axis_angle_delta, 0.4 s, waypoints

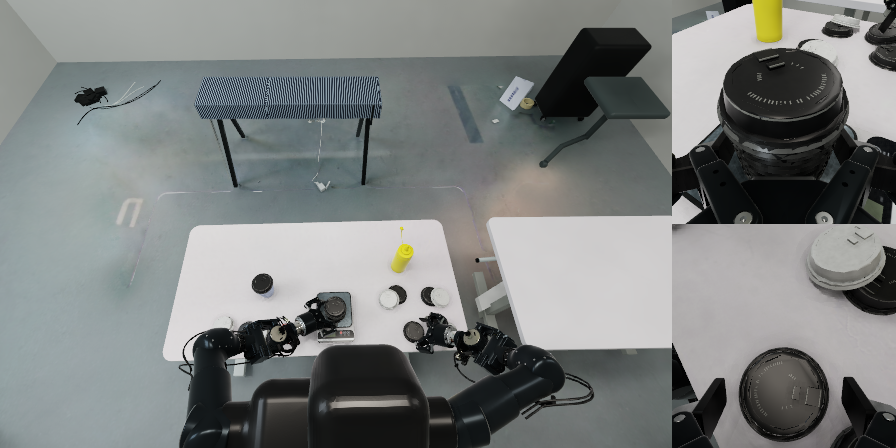R 271 -318 42, 29 50 -82, 86 -51 0, 86. L 345 -6 64, 45 -78 -44, -87 -50 0, 84. Camera 56 4 1252, 49 -1 -87, -2 -100 1

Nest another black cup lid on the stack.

right position: 0.2 -0.3 -0.7; rotation: -0.29 -0.82 0.49 0.2; gripper: 8.7
left position: 0.0 0.0 -0.1; rotation: 0.40 0.22 0.89 0.2; gripper: 7.7
